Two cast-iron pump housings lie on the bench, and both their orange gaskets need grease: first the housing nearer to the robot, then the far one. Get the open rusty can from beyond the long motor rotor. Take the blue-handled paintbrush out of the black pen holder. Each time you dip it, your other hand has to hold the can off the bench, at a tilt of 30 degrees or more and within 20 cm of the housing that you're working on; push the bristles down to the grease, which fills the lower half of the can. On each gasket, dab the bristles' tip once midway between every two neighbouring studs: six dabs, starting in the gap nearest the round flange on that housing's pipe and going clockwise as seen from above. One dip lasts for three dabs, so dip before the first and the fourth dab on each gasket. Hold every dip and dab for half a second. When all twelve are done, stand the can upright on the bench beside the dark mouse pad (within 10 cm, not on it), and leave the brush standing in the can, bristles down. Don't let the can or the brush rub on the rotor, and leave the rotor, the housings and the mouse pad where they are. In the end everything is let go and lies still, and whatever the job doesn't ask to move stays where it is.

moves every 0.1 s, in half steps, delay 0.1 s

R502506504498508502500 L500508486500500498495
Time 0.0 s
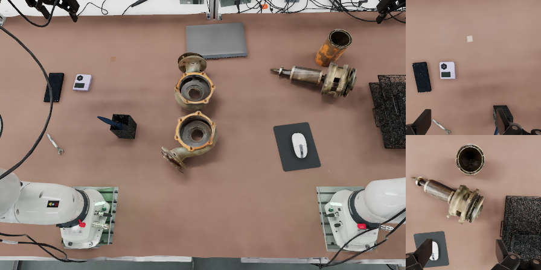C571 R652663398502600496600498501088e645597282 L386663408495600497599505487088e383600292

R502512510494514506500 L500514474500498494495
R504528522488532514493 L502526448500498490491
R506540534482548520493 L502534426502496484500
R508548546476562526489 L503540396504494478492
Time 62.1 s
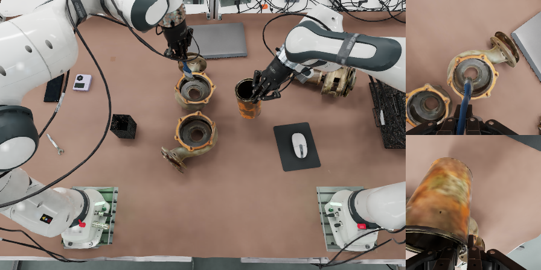C571 R550708347450581469544493411014e633597277 L490683381511599497561495579010e403604294

R589558391514508526490 L611478415510556498491
R567570422512506520490 L611478421512556498491
R534568460510504510490 L613476425514556496491
R510560486508500506490 L614476429514556496491
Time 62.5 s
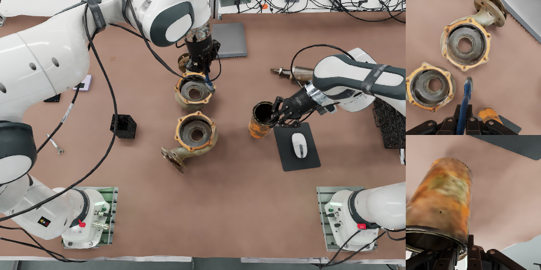C571 R563718331440576474542502409014e638595262 L507679366514599498577490563010e406603290

R494544504506500504490 L618478433514556496491
R484532512 L622482437514556496491
R480526514 L628492445512552496491
R480524512 L632504453512550496491
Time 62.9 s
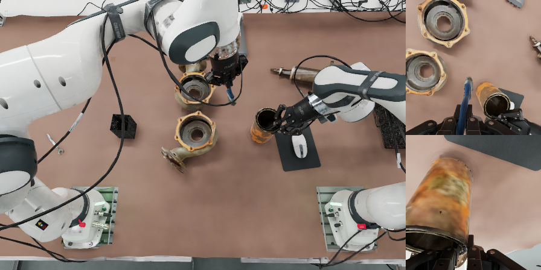C571 R565726329439575476541504409014e637595264 L527672348518598501591483538010e411604288

R480522512 L628526469508540496491
R480520512 L622542481506532498491
R480518512 L600560501504522500491
R480514512 L580570515502516500491
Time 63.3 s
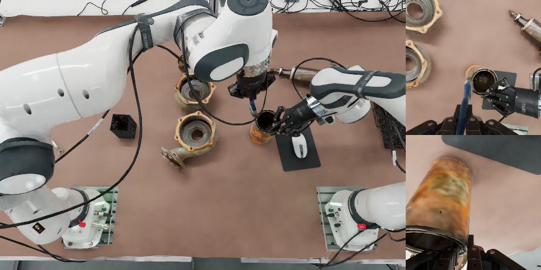C571 R566729329438575476540504409014e636595267 L543674338520598501595480523010e418608290

R480512512 L552566526502510500491
R480510512 L532558532502506500491
R480510512 L516538532502506502491
R480510512 L508522530504506502491
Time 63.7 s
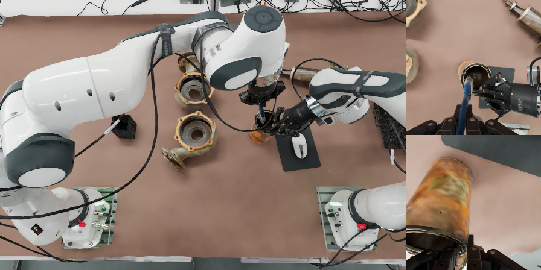C571 R565730329438575476540505409014e636595268 L549682337521598500596480521010e423612292

R480510512 L506512528504506502491
R480510512 L506510528504506502491
R480510512 L506512526504506502491
R480510512 L506514526504506502491
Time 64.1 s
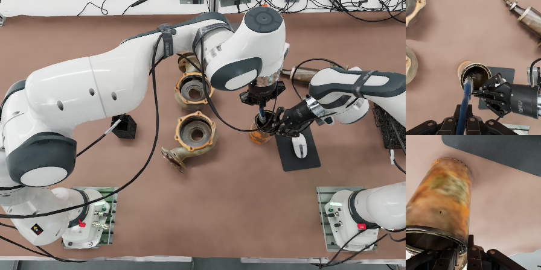C571 R565730330438575477540505409014e636595269 L549682338521598500596480521010e424613293

R482510510 L504514526504506502491
R486508508 L504514526504506502491
R492508504 L504514526504506502491
R498508500 L504514526504506502491
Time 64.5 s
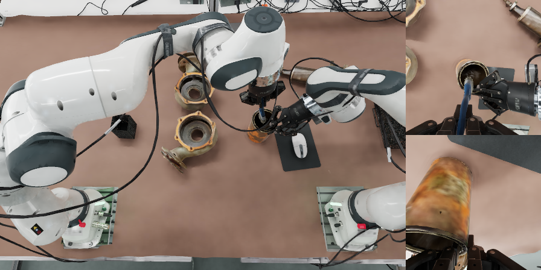C571 R563730331438575477541506409014e636595271 L549682338521598500596480521010e424613293

R502508498 L504514526504506502491
R502508498 L506514522
R502508498 L506512516
R502508498 L506508510
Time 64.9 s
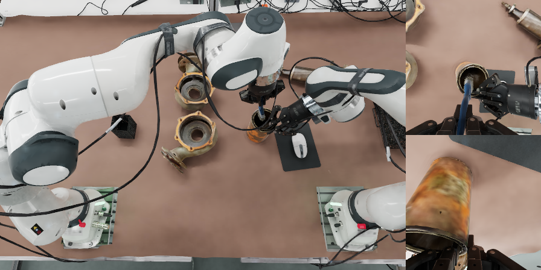C571 R563730331438575477541506409014e635595271 L549683340520598502596480518010e425614293

R502508498 L504502504
R502508498
R502508498 L500496498
R502508498 L498496498
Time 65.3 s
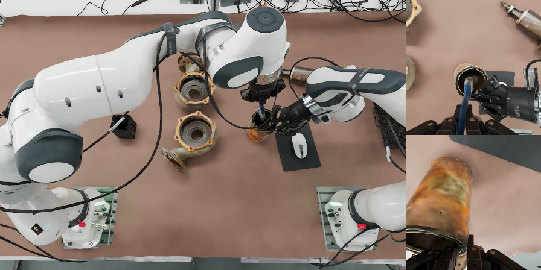C571 R563730331438575477541506409014e635595271 L550684341520598502596480518010e426615295

R502508498 L496496498
R502508498 L496496498
R502508498 L496498496
R502508498 L496498496
R502508498 L496498496
R502508498 L496498498
R502508498 L496498498
R502508498 L494512496500498502491
R502508498 L492528494500496502491
R502508498 L496554492
R502508498 L500576492500494500491
R502508498 L494592494500492500491
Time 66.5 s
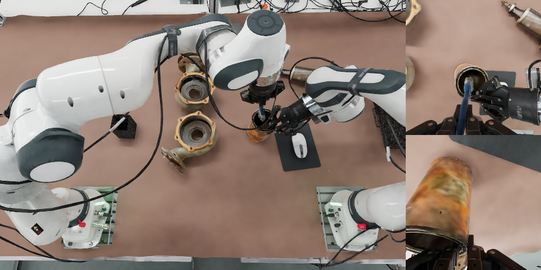C571 R563730331438575477541506409014e635595271 L551688341520598502596480518010e426615295

R502508498 L488602496502492500491
R502508498 L480594498502492500491
R502508498 L476586498502492500491
R502508498 L474566498502492500491
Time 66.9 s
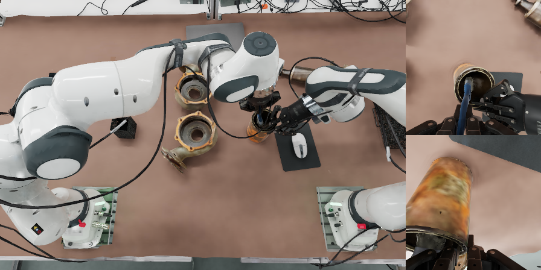C571 R563730331438575477541506409014e635595271 L551704340521598501596480517010e427617296

R502508498 L476552500502490500491
R502508498 L480538500502490500491
R502508498 L482530500502490500491
R502508498 L484526502502490500490
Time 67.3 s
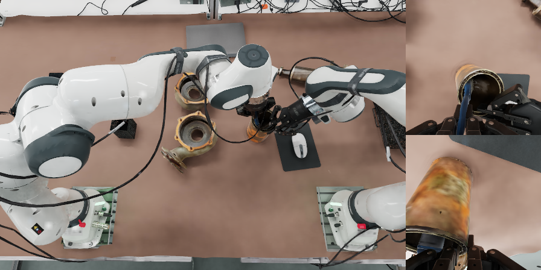C571 R563730331438575477541506409014e635595271 L550711340521598502596479518010e427617297

R502508498 L484526502502492502490
R502508498 L484522498500492502490
R502508498 L484522494496494504490
R502508498 L484522494496494504490
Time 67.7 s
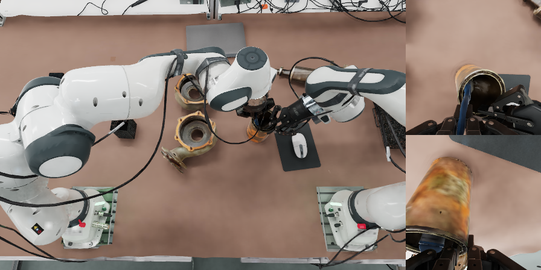C571 R563730331438575477541506409014e635595271 L550712340522598502596479518010e427617297

R502508498 L484522494496494504490
R502508498 L484522494496494504490
R502508498 L484522494496494504491
R502508498 L484522494496494504490
R502508498 L484522494496494504490
R502508498 L484522494496494504490
R502508498 L484522494496494504490
R502504498 L492512496498496502490
R500500500 L500500500500500500490
R500500500500500500525 L500500500500500500525
R500500500500500500525 L500500500500500500525
R500500500500500500525 L500500500500500500525
R500500500500500500515 L500500500500500500515
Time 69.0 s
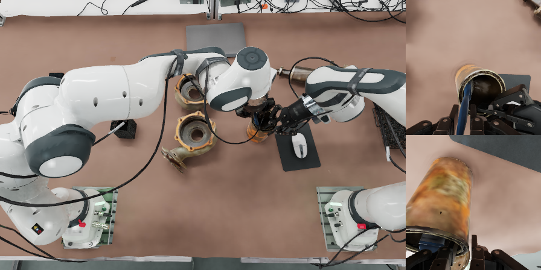C571 R563730331438575477541506409035e635595271 L550712340521598502596479518032e427618297

hold
R500496500 L500496500
R502494498 L500494500
R502494498 L500494500
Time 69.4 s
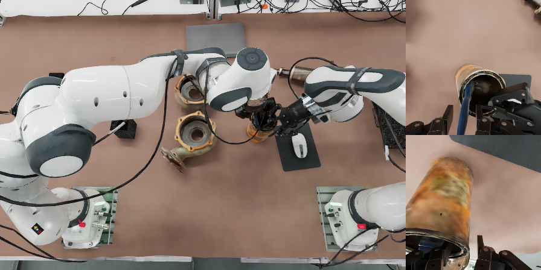C571 R562731331438575476541506409039e635595272 L550712340521598502596479518035e427618297

R502494498 L500494500
R502494498 L500496500
R502494498 L500496500
R502494498 L500496500
R508476498 L496478500
R512458498 L492460498
R522430498 L484430496
R532406496 L472406492
R566386502 L456386490
R596376509 L442376486
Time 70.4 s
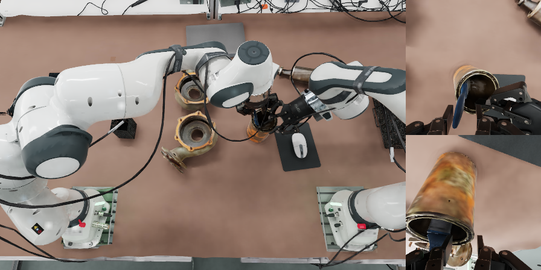C571 R563724333436574477541507409039e637595266 L550705341522597503596478518035e426616296

R606384511 L428390484
R604398509 L418410483
R582426501 L424442481
R562450494496500494500 L432466482
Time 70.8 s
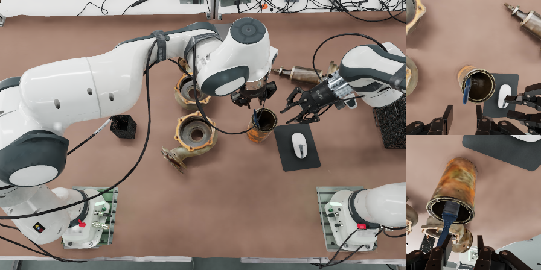C571 R576706337435573479540509409039e641595253 L543687342522597504596477518035e419609292

R542474488494498494500 L450486480
R528486486494498494500 L464496480
R522492486494498494500 L472500480
R522494486494498494500 L476500480
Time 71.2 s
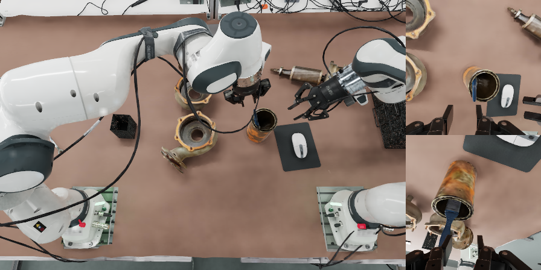C571 R579703338435573479540509409039e641595250 L539685341522598503596478518035e416607289

R522494486494498494500 L480496486
R522494486494498494500 L484494490
R522494486494498494500 L486494490
R522494486494498494500 L486494490
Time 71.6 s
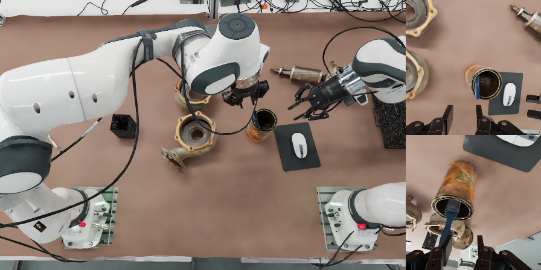C571 R579704337436574478540508409039e642595250 L538686340521598503596479518035e415606289

R518492490496498494500 L486494490
R512492492 L486494492
R506494496 L486494492
R502496496 L488494494
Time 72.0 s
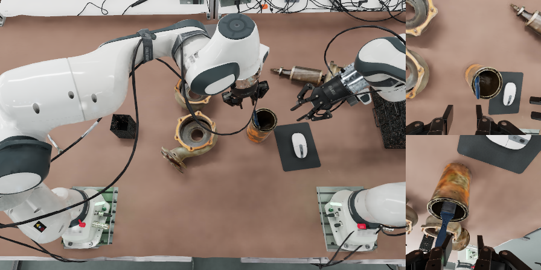C571 R581703336437574477541506409039e642595249 L537686340521598502596479518035e415606289

R502498496 L492496496
R502500496 L496498496
R502500496 L498498496
R502500496 L498500496
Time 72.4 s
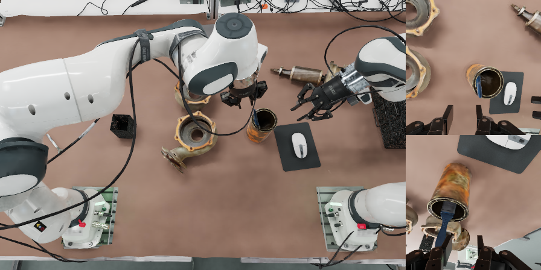C571 R581703336438574477541506409039e642595249 L537685339521598502596479518035e414605288

R502500496
R502500496
R502498496
hold
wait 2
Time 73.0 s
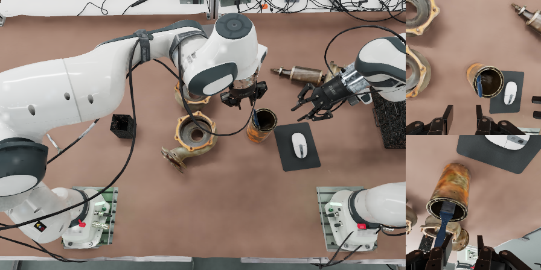C571 R581703336438575476541506409039e642595249 L536685339521598502596479518035e414605288

hold
hold
hold
hold
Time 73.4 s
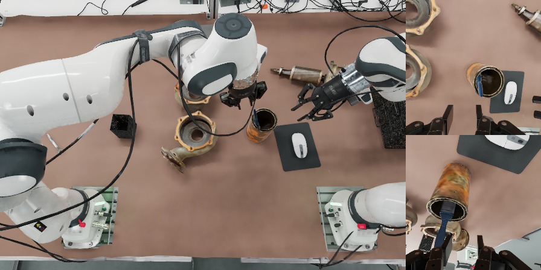C571 R581702336438575477541506409039e642595248 L536685339521598502596479518035e414605288

hold
hold
hold
hold
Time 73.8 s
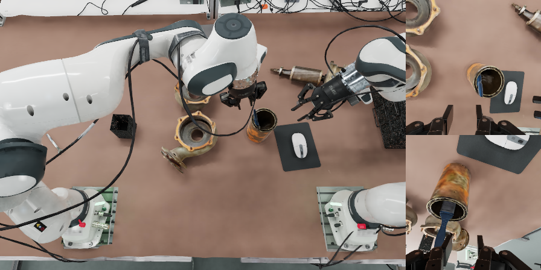C571 R581702336438575477541506409039e642595248 L536685339521598502596479518035e414605288

hold
hold
hold
hold
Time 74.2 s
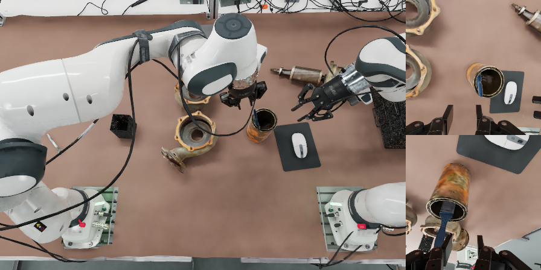C571 R581702336438575476541506409039e642595248 L536685339521598502596479518035e414605288

hold
hold
hold
hold
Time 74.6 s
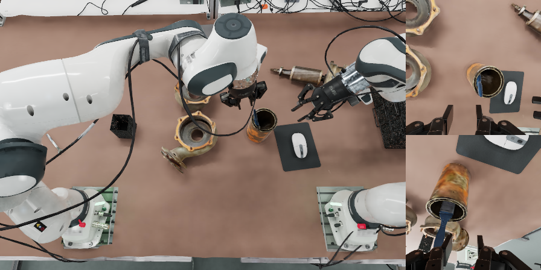C571 R581702336438575476541506409039e642595248 L536685339521598502596479518035e414605288

done
